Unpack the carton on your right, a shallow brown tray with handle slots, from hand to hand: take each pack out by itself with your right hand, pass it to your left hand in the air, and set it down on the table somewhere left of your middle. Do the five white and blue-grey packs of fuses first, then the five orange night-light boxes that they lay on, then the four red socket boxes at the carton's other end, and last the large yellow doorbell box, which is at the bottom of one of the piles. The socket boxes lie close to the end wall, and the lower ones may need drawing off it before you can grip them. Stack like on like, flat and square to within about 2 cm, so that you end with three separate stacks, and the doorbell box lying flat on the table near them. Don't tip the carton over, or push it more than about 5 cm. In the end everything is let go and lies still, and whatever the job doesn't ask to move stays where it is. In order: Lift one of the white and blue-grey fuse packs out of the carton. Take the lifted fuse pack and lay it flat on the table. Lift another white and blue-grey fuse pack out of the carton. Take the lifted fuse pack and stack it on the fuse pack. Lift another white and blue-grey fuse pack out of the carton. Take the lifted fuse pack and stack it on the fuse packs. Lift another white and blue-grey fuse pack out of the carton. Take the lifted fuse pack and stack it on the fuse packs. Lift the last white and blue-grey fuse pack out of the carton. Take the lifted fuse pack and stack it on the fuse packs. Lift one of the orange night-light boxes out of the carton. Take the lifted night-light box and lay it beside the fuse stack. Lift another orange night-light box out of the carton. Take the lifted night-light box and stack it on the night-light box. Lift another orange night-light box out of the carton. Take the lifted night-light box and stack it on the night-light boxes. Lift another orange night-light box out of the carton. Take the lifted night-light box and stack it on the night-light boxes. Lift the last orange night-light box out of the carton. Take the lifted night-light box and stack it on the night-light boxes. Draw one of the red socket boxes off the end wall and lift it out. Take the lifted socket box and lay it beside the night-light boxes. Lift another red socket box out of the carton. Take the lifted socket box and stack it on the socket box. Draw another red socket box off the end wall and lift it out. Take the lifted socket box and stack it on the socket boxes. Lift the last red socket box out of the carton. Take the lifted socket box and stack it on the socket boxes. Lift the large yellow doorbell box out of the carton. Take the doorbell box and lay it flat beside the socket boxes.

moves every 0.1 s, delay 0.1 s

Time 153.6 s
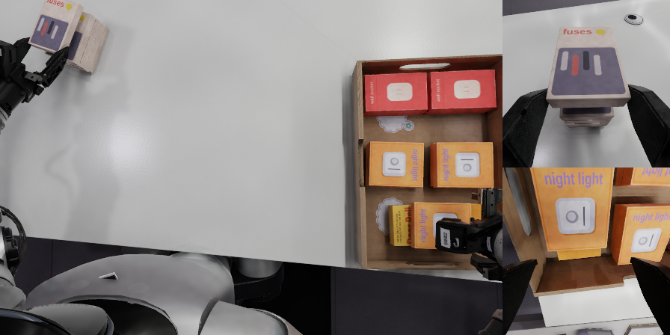C582 R556668241504600507506493600077e533613200 L403665311528553580594503465057e387646231

R503514496490501489500 L499509499499500498490
R503520495491501490500 L500513499
R502523497494500493500e501496506 L500516499499500498490
R502522497497500496500e501498507 L501515499
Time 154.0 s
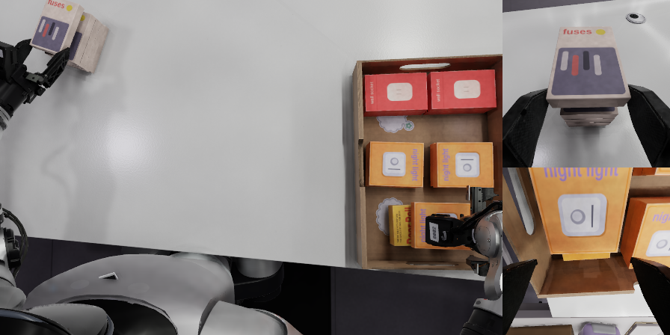C582 R557673240514599498507501600077e533612201 L403667311529552580594500466057e387647230

R502520498 L500514499
R501515498 L501510500
R501510499 L501507500
R502504498 L501504499
